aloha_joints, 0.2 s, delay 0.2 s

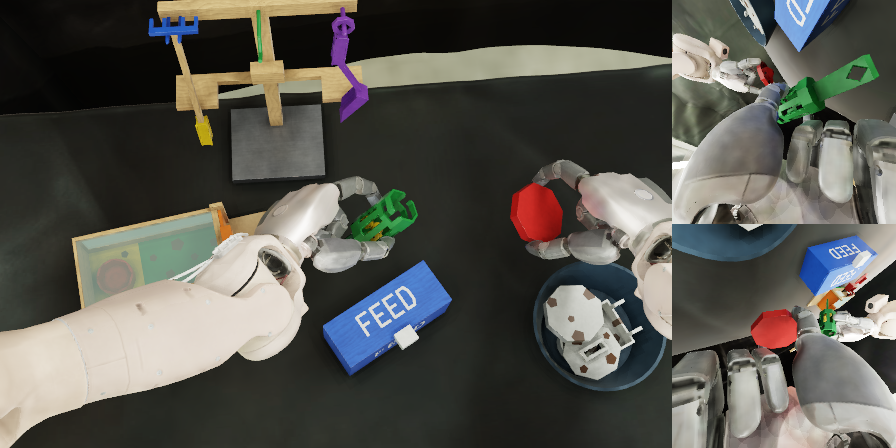R joints 129 -50 -86 101 -41 -34 9, 459 -283 119, 16 48 -86, -96 29 -1, 69, tips -56 -59 202, -55 -144 201, -22 -78 97, -3 -80 91, 16 -86 80. L joints 88 -26 -25 91 -43 -31 -14, 471 -78 133, -2 -76 -65, 98 13 -18, 41, tips -47 73 197, -46 125 198, -25 79 98, -3 80 94, 15 86 83. Camera 169 10 1055, 32 -4 -95, -12 -99 0
[1.540, -0.460, -0.441, 1.589, -0.758, -0.543, -0.246, 0.42, -0.047, 0.073, 0.197, -0.046, 0.125, 0.198, -0.025, 0.079, 0.098, -0.003, 0.080, 0.094, 0.015, 0.086, 0.083, 2.259, -0.869, -1.507, 1.757, -0.709, -0.593, 0.157, 0.72, -0.056, -0.059, 0.202, -0.055, -0.144, 0.201, -0.022, -0.078, 0.097, -0.003, -0.080, 0.091, 0.016, -0.086, 0.080]

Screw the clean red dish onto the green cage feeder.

[1.575, -0.339, -0.431, 1.467, -0.736, -0.456, -0.308, 0.24, -0.047, 0.072, 0.197, -0.046, 0.125, 0.198, -0.025, 0.079, 0.098, -0.003, 0.080, 0.093, 0.015, 0.086, 0.083, 2.158, -0.960, -1.368, 1.819, -0.749, -0.682, 0.441, 0.54, -0.056, -0.059, 0.202, -0.054, -0.144, 0.201, -0.022, -0.078, 0.097, -0.003, -0.080, 0.091, 0.016, -0.086, 0.080]
